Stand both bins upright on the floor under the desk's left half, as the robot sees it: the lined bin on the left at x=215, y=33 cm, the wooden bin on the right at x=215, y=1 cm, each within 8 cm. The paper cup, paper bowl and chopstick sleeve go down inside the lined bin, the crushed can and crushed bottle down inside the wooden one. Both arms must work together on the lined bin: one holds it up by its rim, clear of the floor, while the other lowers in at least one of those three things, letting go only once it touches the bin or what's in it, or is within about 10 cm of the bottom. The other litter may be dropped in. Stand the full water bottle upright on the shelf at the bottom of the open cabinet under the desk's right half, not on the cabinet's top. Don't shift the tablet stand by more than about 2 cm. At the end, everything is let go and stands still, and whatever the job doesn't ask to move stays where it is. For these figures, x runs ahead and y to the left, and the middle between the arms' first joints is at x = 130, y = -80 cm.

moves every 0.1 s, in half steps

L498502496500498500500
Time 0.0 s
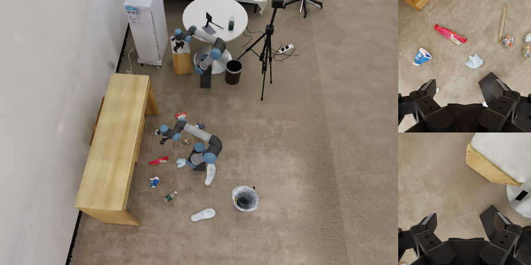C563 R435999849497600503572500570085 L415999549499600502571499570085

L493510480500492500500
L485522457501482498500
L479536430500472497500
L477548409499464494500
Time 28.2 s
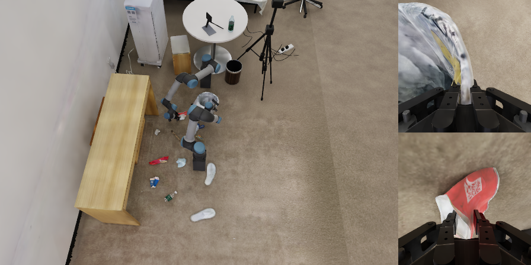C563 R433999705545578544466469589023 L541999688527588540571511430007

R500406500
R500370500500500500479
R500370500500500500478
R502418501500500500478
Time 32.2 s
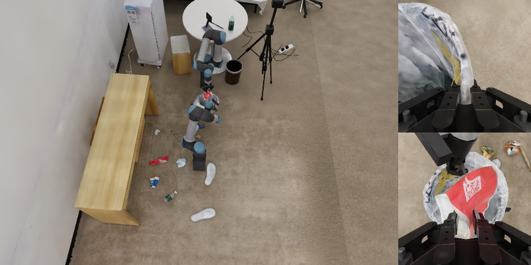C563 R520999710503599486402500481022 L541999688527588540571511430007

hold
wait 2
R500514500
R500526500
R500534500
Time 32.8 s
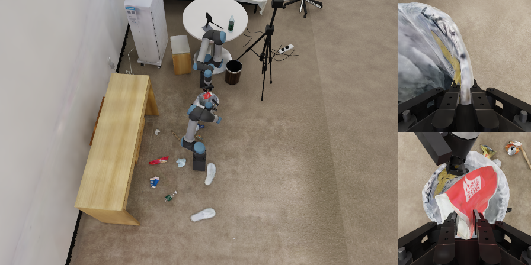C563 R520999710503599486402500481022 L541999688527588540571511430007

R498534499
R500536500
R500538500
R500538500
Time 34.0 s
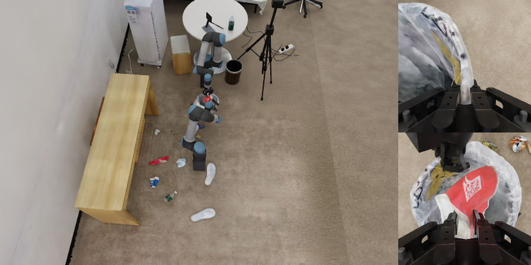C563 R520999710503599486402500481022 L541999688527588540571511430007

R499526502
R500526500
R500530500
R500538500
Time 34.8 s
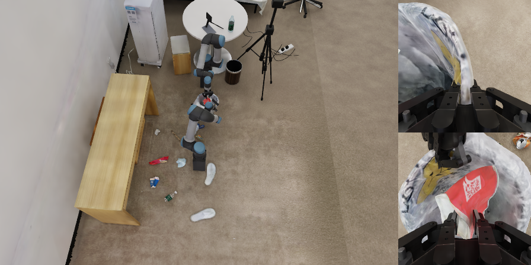C563 R520999710503599486402500481022 L541999688527588540571511430007

R499526502
R499526502
R499530502
R500538500
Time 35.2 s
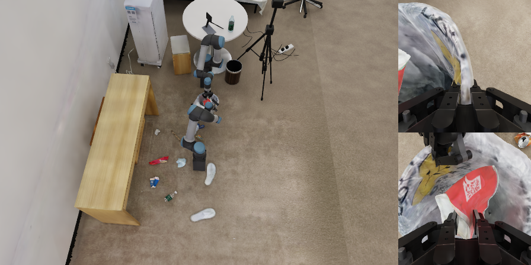C563 R520999710503599486402500481021 L541999688527588540571511430007

R499538502
R499538502
R500538503
R500538500503498500490
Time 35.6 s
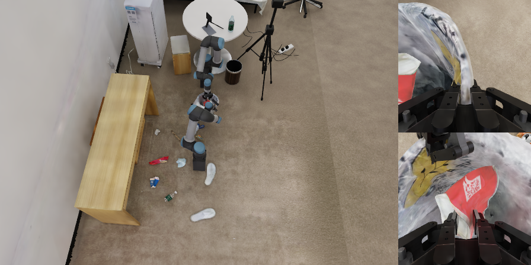C563 R520999710503599486402500480021 L541999688527588540571511430007

R499526502
R499526502
R499528502
R500536500
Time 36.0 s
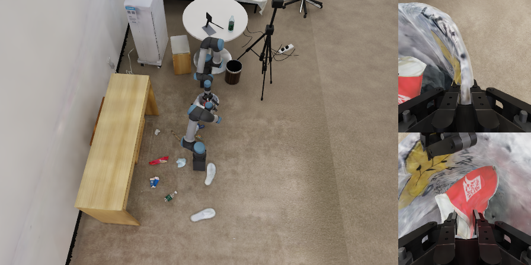C563 R520999710503599487402500480021 L541999688527588540571511430007

R500536500
R499536502
R500538503
R500538503
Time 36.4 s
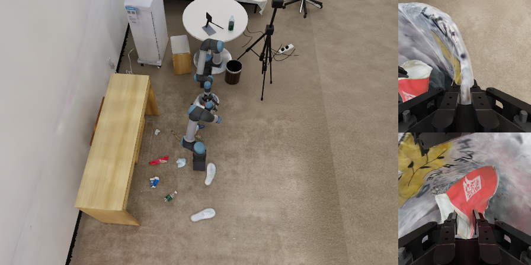C563 R520999710503599486402500480021 L541999688527588540571511430007

R499526502
R499526502
R499530502
R499538502
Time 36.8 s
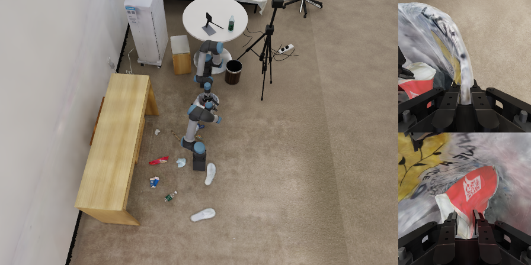C563 R520999710503599486402500480021 L541999688527588540571511430007

R499538502
R500536503
R500536503
R499534502
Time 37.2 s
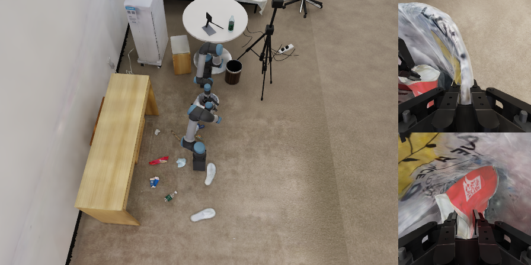C563 R520999710503599486402500480021 L541999688527588540571511430007

R499528502
R500524503
R500524503
R500526503
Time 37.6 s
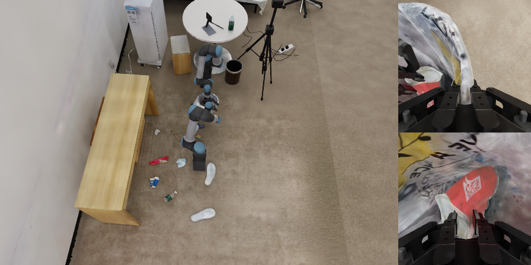C563 R520999709503599486402500480021 L541999688527588540571511430007

R499524502
R500522503
R500520503
R500518503
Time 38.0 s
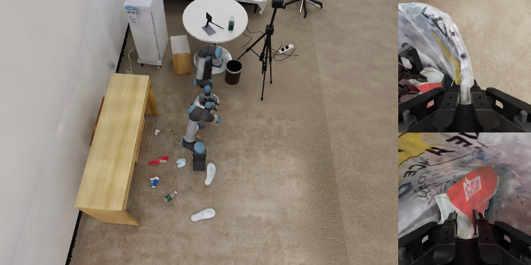C563 R520999710503599487402500480021 L541999688527588540571511430007

R499516502
R499516502
R499514502
R500514503
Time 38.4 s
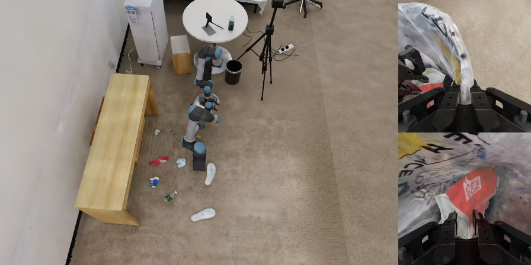C563 R520999709503599487402500480021 L541999688527588540571511430007

R500512503
R499512502
R499510502
R499510502
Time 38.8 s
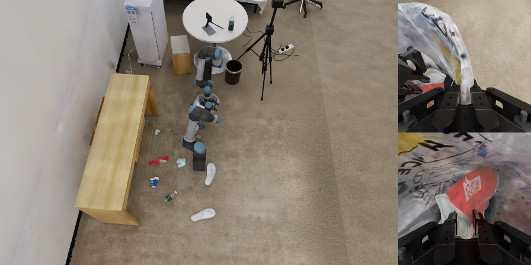C563 R520999709503599487402500480021 L541999688527588540571511430007

R499510502
R499510502
R499510502
R499510502
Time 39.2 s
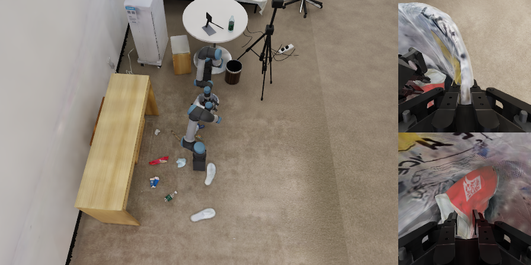C563 R520999709503599487402500480021 L541999688527588540571511430007

R499510502
R499510502
R499510502
R499510502
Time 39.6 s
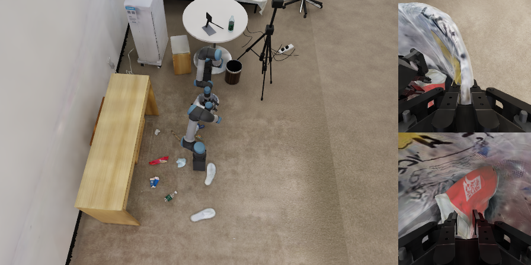C563 R520999709503599487402500480021 L541999688527588540571511430007

R500508503
R500506503
R498504503
R499504502
R499504502
hold
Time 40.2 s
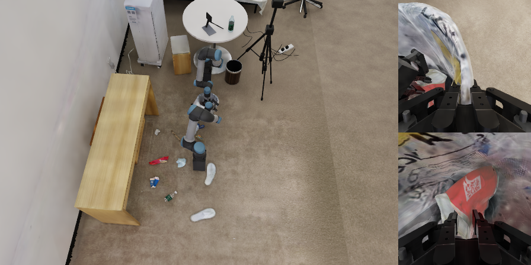C563 R520999710503599487402500480021 L541999688527588540571511430007

hold
hold
R499500502500500500540
R500500500500500500540
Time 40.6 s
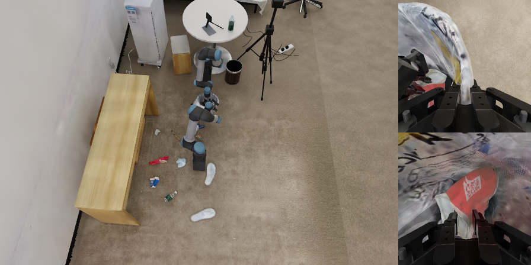C563 R520999710503599487402500480021 L541999688527588540571511430007

R500500500500500500540
R500500500500500500540
R500498500500500500540
R500498500500500500530
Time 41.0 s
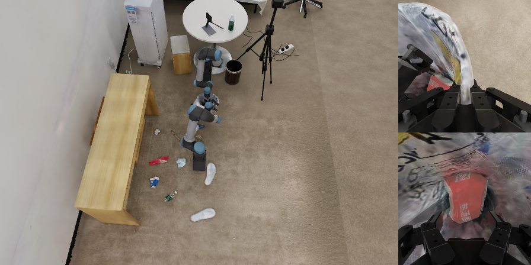C563 R520999710503599487402500480073 L541999688527588540571511430007

R500456500500500500518
R500414500500500500506
R500382497
R500382497
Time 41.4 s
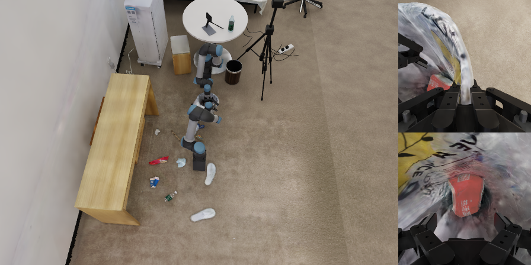C563 R520999710503599488402501480085 L541999688527588540571511430007

R500382497
R500382497
R500382497
R500380497
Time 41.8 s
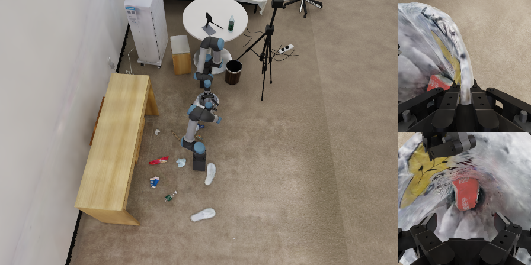C563 R520999710503599488402501480085 L541999688527588540571511430007

R501380498
R500380497
R501424498
R501464498
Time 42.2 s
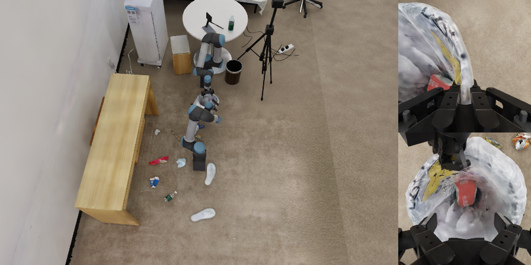C563 R520999710503599487402501480085 L541999688527588540571511430007

R500496500
R500496500
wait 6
R493492490496498502500
R476472462490494507500
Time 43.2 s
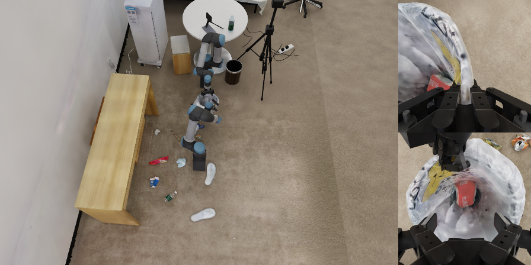C563 R519999709503599486402499479085 L541999688527588540571511430007

R449440421479488515500
R419404381471484523500
R392368354462480532500
R367332336456476542500
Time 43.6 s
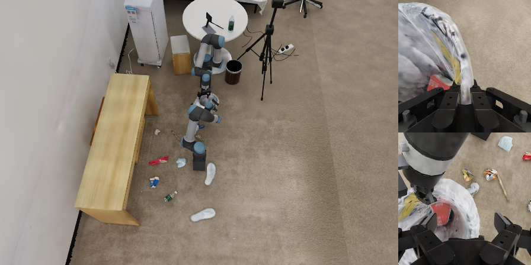C563 R505999687490593466407479471085 L541999688527588540571511430007

R348296329454476553500
R396362391470486538500
R387342400469488542500
R366296399464488553500
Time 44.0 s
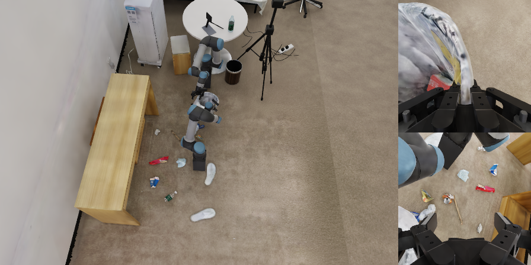C563 R483999664470577444421447470085 L541999688527588540571511430007

R383320412468490546500
R384312435472494551500
R370270447469498562500
R386300456474498553500
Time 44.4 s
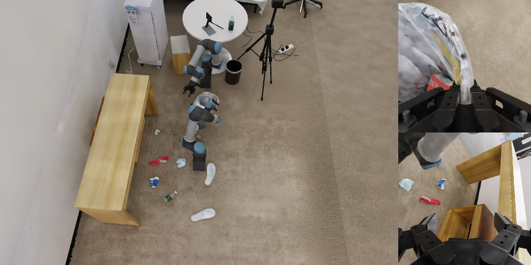C563 R460999651450548428447417481085 L541999688527588540571511430007

R396300483475504554500
R391272507474510563500
R404302509477512555500
R418318531481516550500
